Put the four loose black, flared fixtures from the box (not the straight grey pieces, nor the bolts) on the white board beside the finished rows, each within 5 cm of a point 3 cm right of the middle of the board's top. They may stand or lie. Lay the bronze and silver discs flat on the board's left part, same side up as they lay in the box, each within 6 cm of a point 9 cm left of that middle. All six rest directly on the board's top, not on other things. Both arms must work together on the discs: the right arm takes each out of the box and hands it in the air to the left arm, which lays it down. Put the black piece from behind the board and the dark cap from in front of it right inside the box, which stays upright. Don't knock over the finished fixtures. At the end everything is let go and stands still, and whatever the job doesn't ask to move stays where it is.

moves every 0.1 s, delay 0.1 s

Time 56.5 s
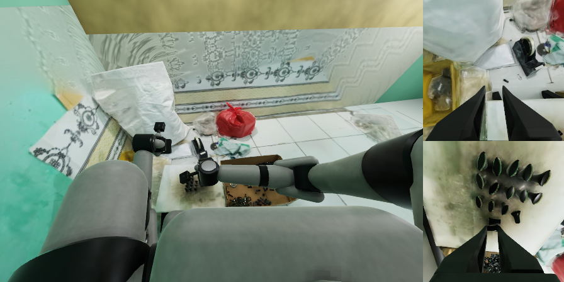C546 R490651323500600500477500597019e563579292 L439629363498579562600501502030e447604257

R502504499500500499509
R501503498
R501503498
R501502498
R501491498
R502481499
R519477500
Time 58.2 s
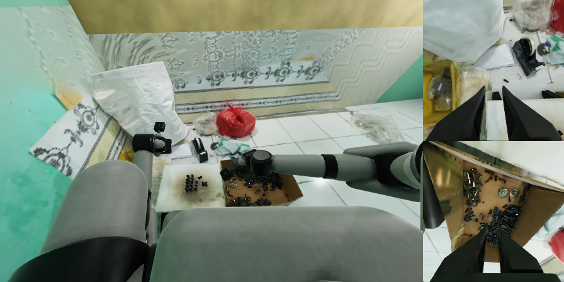C546 R537643329512599506462499593018e596558284 L439629363498579562600501502030e447604257

R537545501500499496500
R518557494
R503558492
R495546496
R496534497
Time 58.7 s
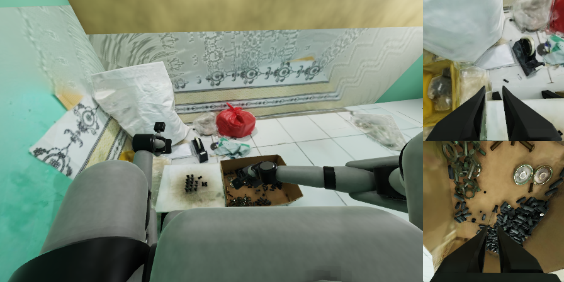C546 R551665330517598507460500592018e597563280 L439629363498579562600501502030e447604257

R498518498
R499507499
R500502499
hold
hold
R500502499
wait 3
R499509502
R499517505
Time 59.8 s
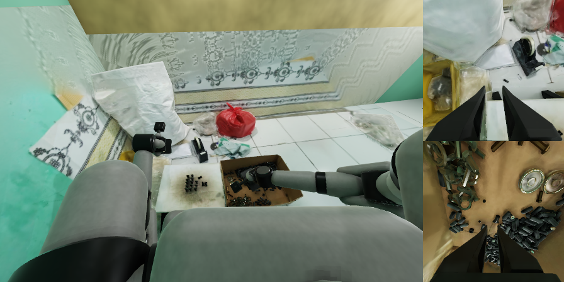C546 R550671329517598507460500592018e594569280 L439629363498579562600501502030e447604257

R500518504
R500514500
R500510500
R501509501
R501508501
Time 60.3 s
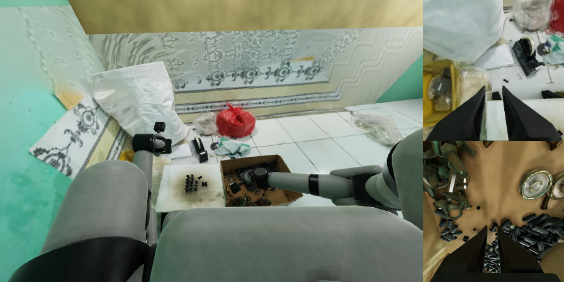C546 R550677331517598507460500592018e592572280 L439629363498579562600501502030e447604257

R501507500
R502507498
R502507498
R503507498
R503507498
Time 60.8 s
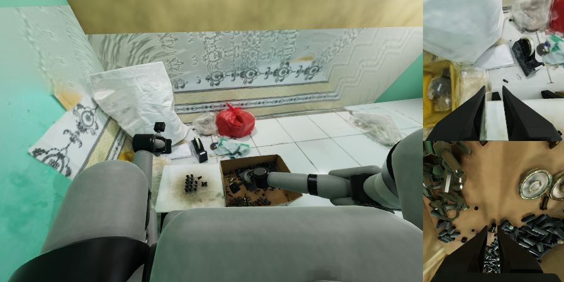C546 R549678331516598507460500592018e591573280 L439629363498579562600501502030e447604257

R503507498499500500482
R503507498499500499482
R504507494499500499493
R503505494
R503504494
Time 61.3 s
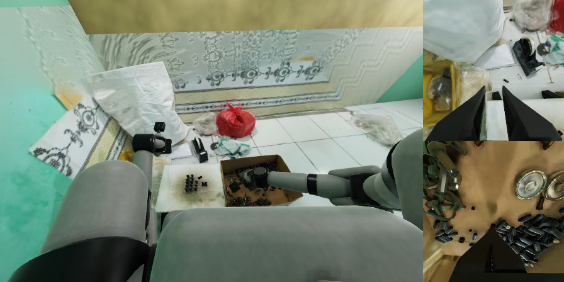C546 R549678332516598508460499592000e591573280 L439629363498579562600501502030e447604257

R503504494
R500491493
R498479492
R499461496499498499500
R503449504500497499500
R505440505500495498500
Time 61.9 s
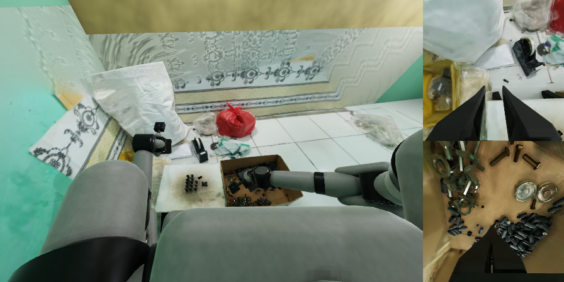C546 R546668329514599508456499590000e595567280 L439629363498579562600501502030e447604257

R504440501499494498500
R487448495499491498500
R471456493500488499500
R453475486499487499500
R444488485499487499500
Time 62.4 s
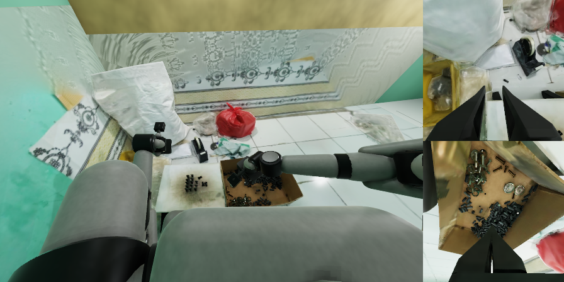C546 R539643328514598510443500582000e598553283 L439629363498579562600501502030e447604257

R440496486500488500500
R441499485500488500500
R442500487500489499500
R440500486500488499500
R440501486500490499500
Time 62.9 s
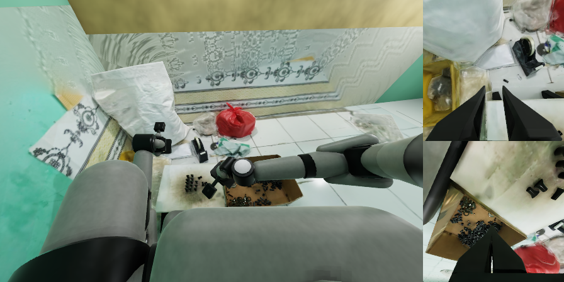C546 R509642320511598513426500567000e583559293 L439629363498579562600501502030e447604257

R441503484499491499500
R453506486499495500500e457507514
R465507488e464503510
R484504496
R495501502
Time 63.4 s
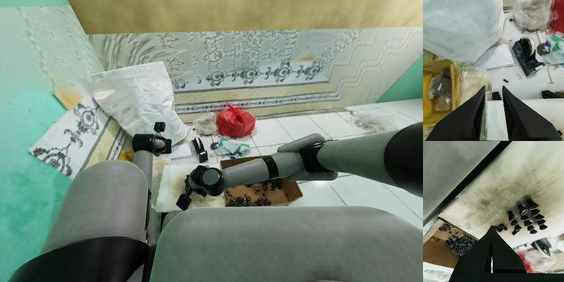C546 R486644313510599514419500559000e565564299 L439629363498579562600501502030e447604257

R501501501
R502501501
R503501501
R502501501
R502501501
R502501501
R502501501
hold
R502501501
R502501501
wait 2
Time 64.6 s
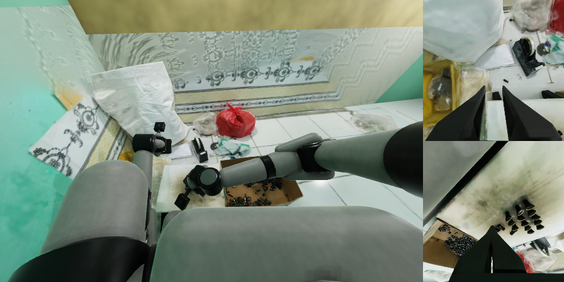C546 R486643314510599514420500559000e564564299 L439629363498579562600501502030e447604257

hold
R507499502500504500532
R514497504499507501532
R525495507499512503525
R530494511499516505506
R534497511499519505500e529495492
R534500509498519504500e528497490
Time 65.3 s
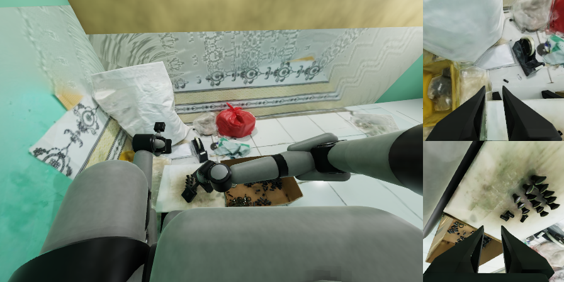C546 R495641317508599511432497573031e572563297 L439629363498579562600501502030e447604257

R533501507498518504500
R532500510498518505500
R533504505497518505500
R533504504497519505500
R532503505498519505500
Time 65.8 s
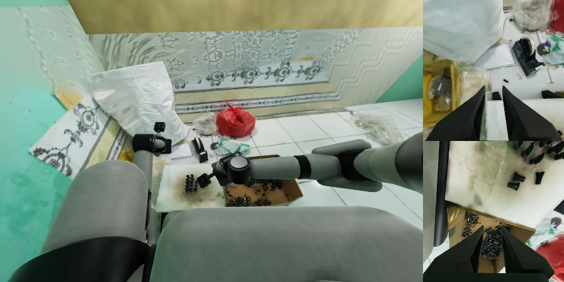C546 R511640321502600506459495591031e585563291 L439629363498579562600501502030e447604257

R532503505498518505500
R533504504498518504500
R533505504497518504500
R532505503497518505500
R532504504498519505500
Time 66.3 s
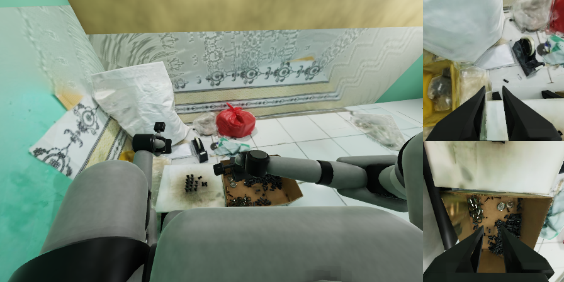C546 R526640325495600504490495599031e596565281 L439629363498579562600501502030e447604257

R533505502497519505500
R532506502497518505500
R536516504498515504500e514505479
R539525503498513503500e512506480
R532528502498507501500
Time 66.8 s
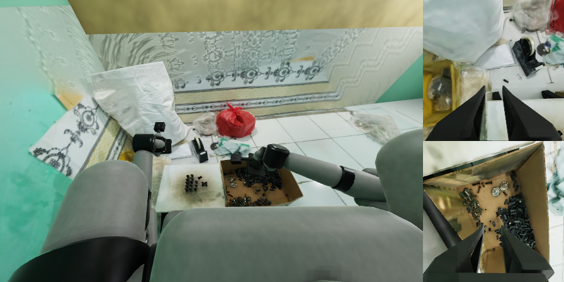C546 R543642330488599505521498598031e603568271 L439629363498579562600501502030e447604257

R522526500
R506516498
R501506500
R499501501
R499501502
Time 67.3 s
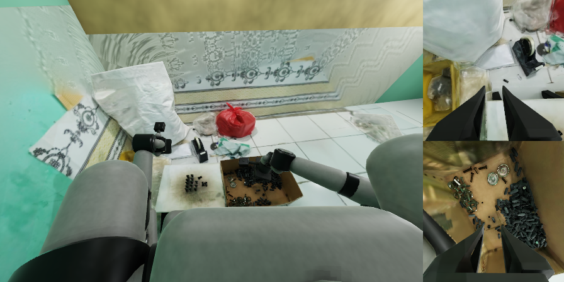C546 R551650330488599503525500597031e605570267 L439629363498579562600501502030e447604257

R500501502
R499501502
R499501502
R499501502
R499501502
R499500502
R499500502
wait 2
R500504500500503501500
R500507501501507501500
R499512499501513501500
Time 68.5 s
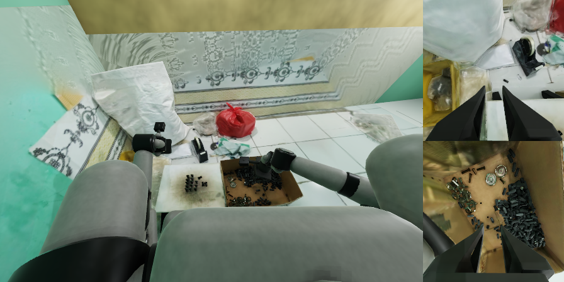C546 R551650331487599505527499596031e605571266 L439629363498579562600501502030e447604257

R497515496500517501500
R496516495500519502500
R495516496500519503500
R495516496500519502500
R495517495500519502500
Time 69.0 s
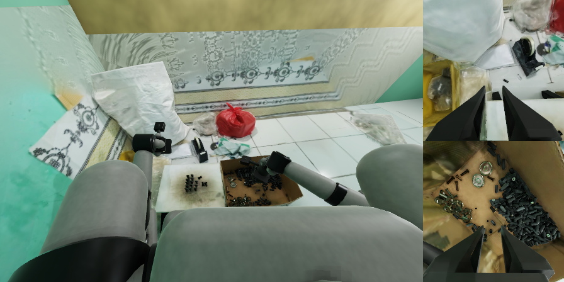C546 R552655331488599511555497584031e599583261 L439629363498579562600501502030e447604257

R495516495500519503500
R496517495500520503500
R495517494500520502500
R496517495500519502500e469527484
R497517496500519502500e467525485
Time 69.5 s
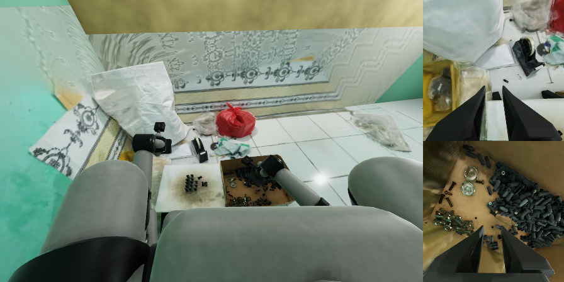C546 R551661331490598518579497561031e586597253 L439629363498579562600501502030e447604257

R498517496500520502500
R495517495500520502500
R496517495500520502500
R497516496500519502500
R498515496500519502500
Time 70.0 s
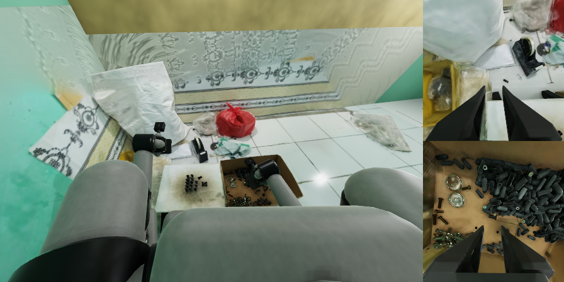C546 R551668331495597523595498532031e568607246 L439629363498579562600501502030e447604257

R497513497500515502500
R497511497500511502500
R498506500500506501500
R500503500
hold
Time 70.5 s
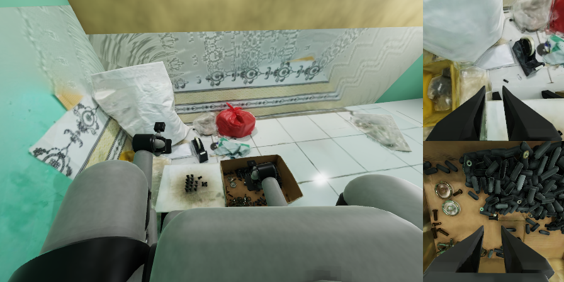C546 R550672330497597524599500513031e555610244 L439629363498579562600501502030e447604257

R501502499
R501502499
R501502499
R501502499
R501502499
R501502499
R501502499
R500502499
hold
R500502499
R500509501
R500516502
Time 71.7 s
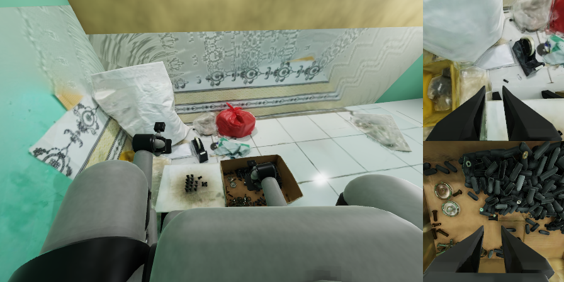C546 R550673330497597523599500512031e554610244 L439629363498579562600501502030e447604257

R500517504
R500512506
R500507506
R500503505
R500501505
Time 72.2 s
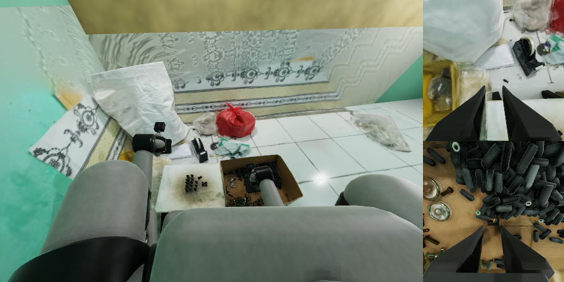C546 R550679330497597522599501512031e553610245 L439629363498579562600501502030e447604257

R501501504
R501501503
R501500503
R501500503501500499468
R501500503501499499469
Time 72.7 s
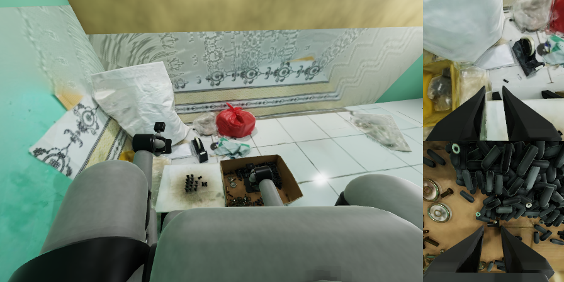C546 R550680331497597522599500512025e553610245 L439629363498579562600501502030e447604257

R500500503501499500482
R499500503501499500482
R499500503501500500482
R499497500
R500495496
R500488495
R500483494
R499482494
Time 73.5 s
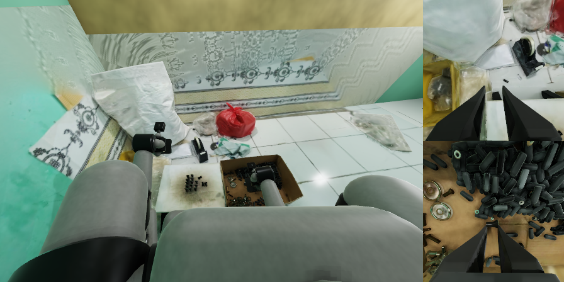C546 R551676330498597524599499511019e553611244 L439629363498579562600501502030e447604257

R497483494
R497491496
R495498498
R496501498
R496501498
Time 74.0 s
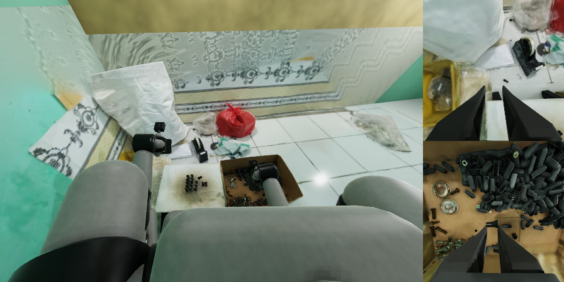C546 R552670329499597525599498511019e555610242 L439629363498579562600501502030e447604257

R496501498
R495502498
R495502498
R497501499
R497501499
R497501499
R497501499
R497501499
R498502499
R499502499
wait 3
R499502500
hold
R499494500500496501490
R499487501501492501490
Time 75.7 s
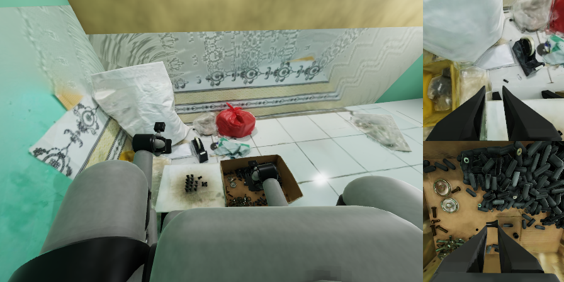C546 R551670328498597524599499512019e557610242 L439629363498579562600501502030e447604257

R500475504501486500490
R502467507501482500490
R503464507501481499490
R505463505501481498490e568470525 Le500502501
R504462505502481497490e560469528 Le500504502
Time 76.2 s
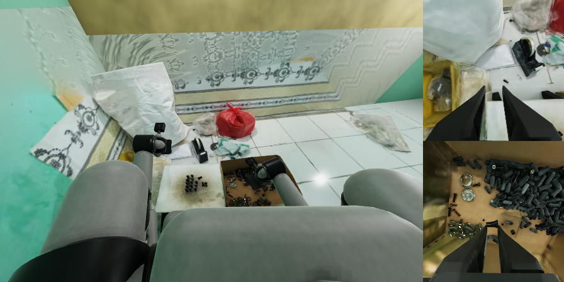C546 R549660328488597521592503538019e575604246 L438630363498578562600501502030e447604257

R502464507503480497490e550467528 L501502499
R492470504503480498490
R484475502502481498490
R468481498501481500490
R460484498502481501490
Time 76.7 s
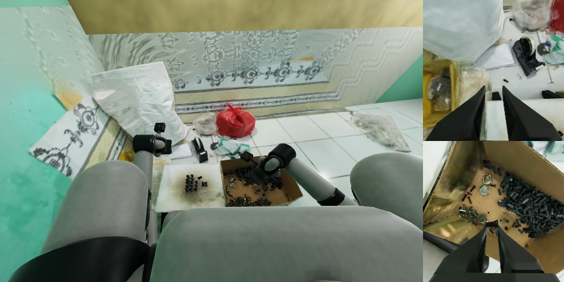C546 R544645326485598516575500567019e594590259 L439630363498579562600501502030e447604257

R451490495502482501490e497485532
R449494496503484500490e488490533
R446495498504485500490
R444494499504484501490
R443495499504484501490
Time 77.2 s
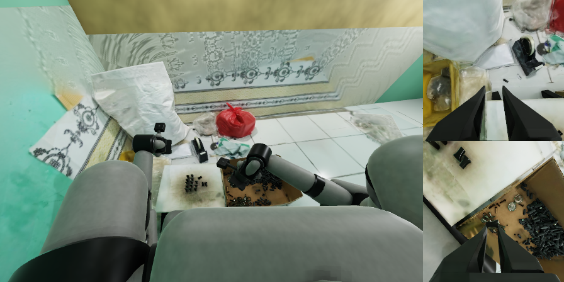C546 R519643318480598509550502586019e590584272 L439630363498579562600501502030e447604257

R442495498503485501490
R441497496502487502490
R442499494502488502490
R455502496502493501490
R465503498502498502490
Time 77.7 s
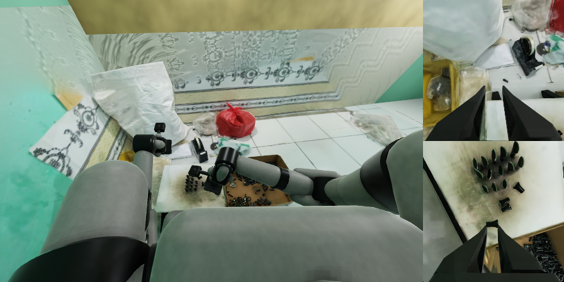C546 R493644313479598506529501596019e574584284 L439630363498579562600501502030e447604257

R481502502
R493502502e494501503
R499500505e499498504
R499500505
R499499505
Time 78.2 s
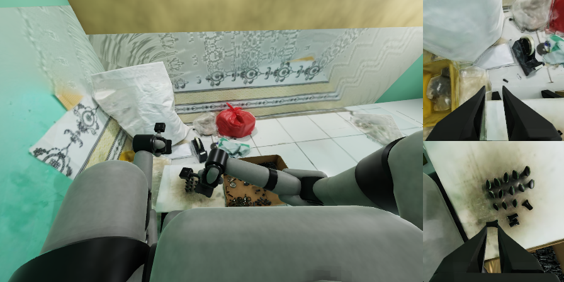C546 R486645312477597505528501596019e568586285 L439630363498579562600501502030e447604257

R499499505
R499499505
R499500505
R499500505
R498500504
R498500503
R499500503
R499500503
R498500503
R499500503
R499500503
R498500503
R499500503
R499500503
R497506506
R496512508
R497514508
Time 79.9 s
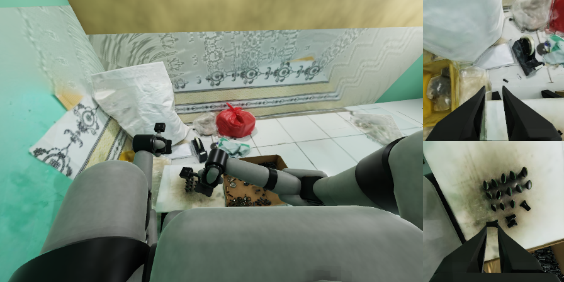C546 R487646314477597507529500596019e568586285 L439630363498579562600501502030e447604257

R495510505
R494507504
R495507503
R495504501501499501514
R497502501501500500510
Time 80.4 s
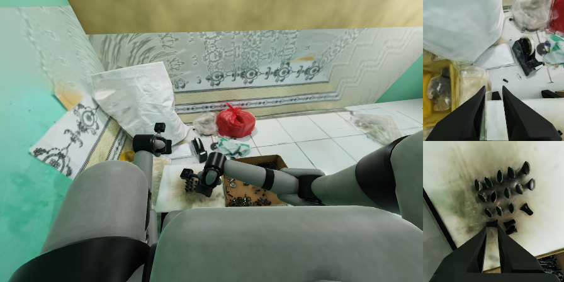C546 R486651315478597507529499596019e567585286 L439630363498579562600501502030e447604257

R497500501500500500509
R498500502e499498503
R498501503
R500500503
R501489503
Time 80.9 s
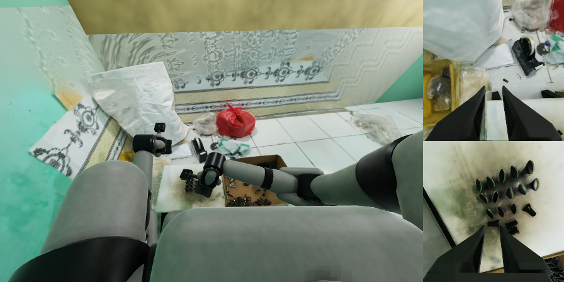C546 R486651315478597506529501596027e567585287 L439630363498579562600501502030e447604257

R504478502
R519475510502501501500
R536480521503504501500
R548491524504511503517
R547497521504516506517
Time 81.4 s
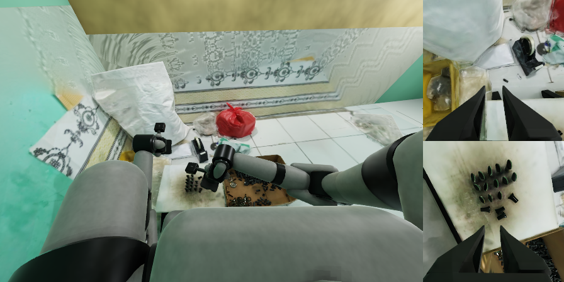C546 R494642319476597510532498595031e574582285 L439630363498579562600501502030e447604257

R542503514504518507510
R539506510503518506500
R536505511504518507500
R536504513505518507500
R537511512504518507500
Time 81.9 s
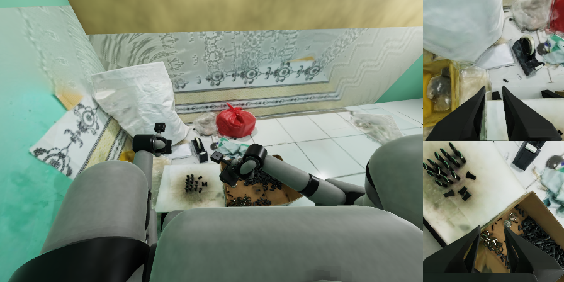C546 R513641328470592525559497581043e590585271 L439630363498579562600501502030e447604257

R537516511504518507500
R531533508503515505500e504517464
R525547506502511504500e495520468
R509558499500506504500
R502558498
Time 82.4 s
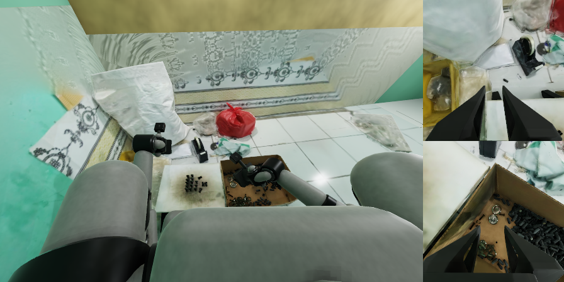C546 R529655333470587539577498564043e594590256 L439630363498579562600501502030e447604257

R497544500
R495531501
R496515502
R495505501e494507497
R497500501e496506496
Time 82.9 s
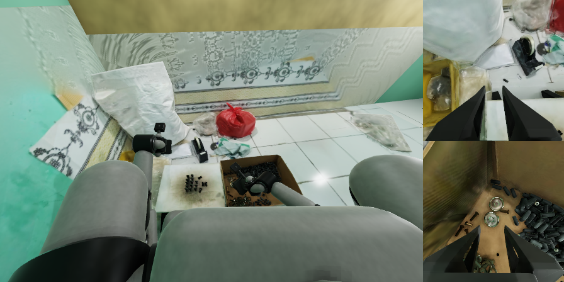C546 R530672333470587539578499563043e590594254 L439630363498579562600501502030e447604257

R496499501
R500500502
R500500502
R500500502
R500500502
R500500502
R501500502
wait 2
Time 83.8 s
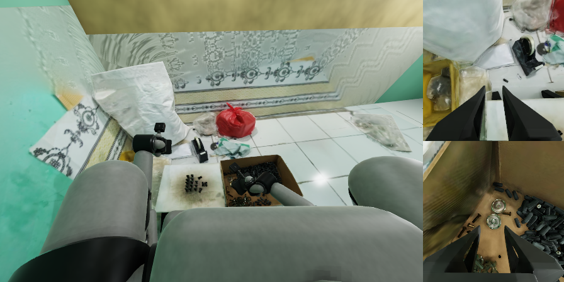C546 R529671333469586540578499563043e589595254 L439630363498579562600501502030e447604257

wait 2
R499507504 L502501499499501499500
R497513507 L503501498498503498500
R495516509 L506500497497505498500
R494512510 L506500495496506498500
R492508509 L508500494495507497500
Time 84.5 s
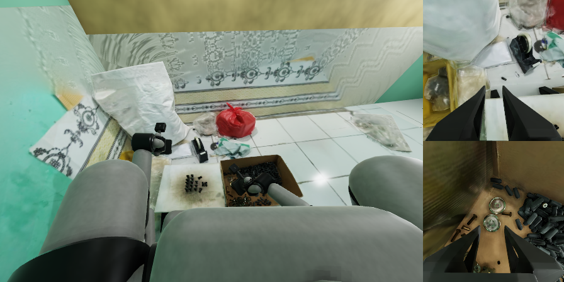C546 R529676335470587539578499562043e586597255 L440630362502581559600499498030e445603258

R492507506 L510501493495508496500
R494505504 L510501493495509496500
R495504503 L511502492494510496500e476488502
R497503502 L510501492494510496500e476486503
R497503501 L506502491494508498500
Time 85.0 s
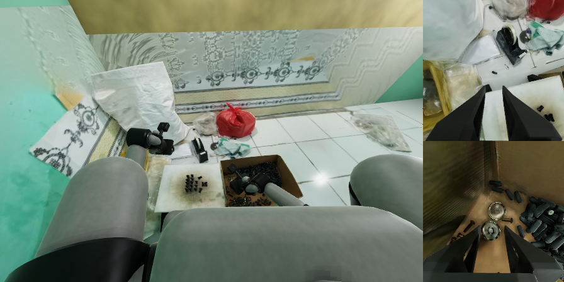C546 R528679336470587539578499562043e584598256 L446628359517584551598490483030e437599259

R496501501 L507504490493508497500
R497501501 L511504491493509496500
R497501501 L508503492493509496500
R497501501 L508503491493509496500e478480506
R497501501500499500460 L507503490493508497500e478479506
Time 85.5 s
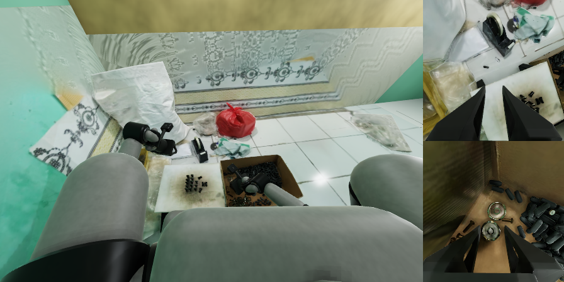C546 R528679337470587539578499562043e583598256 L451628355530587538593481470030e429592261

R497501501500499500460 L504502493494508498500
R499501502501500500468 L506500495495507497500
R500501501501500500468 L510500493494507495500
R499500501500500500468 L513500492493505493500
L513499491493503492500
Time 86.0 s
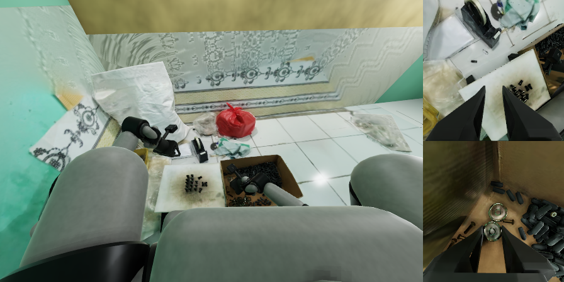C546 R527679337469587539578499563033e584598256 L456628350540588524587471460030e421583264

R503490495 L513498491493501492500e495491506
R507480491 L515499489492500491500e497494505
R509470490501497502490 L509500493494498494500
R512470492502495502490 L508499495495497495500
R510472495502494502490 L509500495495497495500
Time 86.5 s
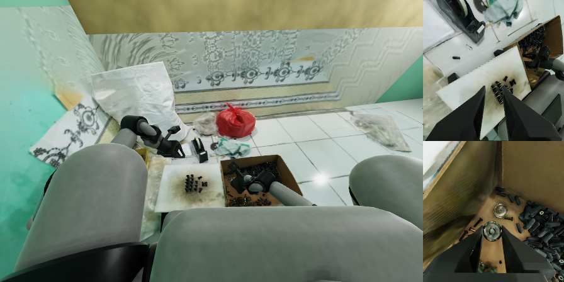C546 R527669334465585539576501566033e589595254 L463626346552584514582456463030e420581266

R504471497501493504490 L509502495495497494500e503505501
R502467498502491505490e521483498 L507502494495496495500
R503461503504490506490 L507501495496496495500
R503477502502494503490 L505502497497497497500
R496480499502492505490 L506503495495497496500e500502500
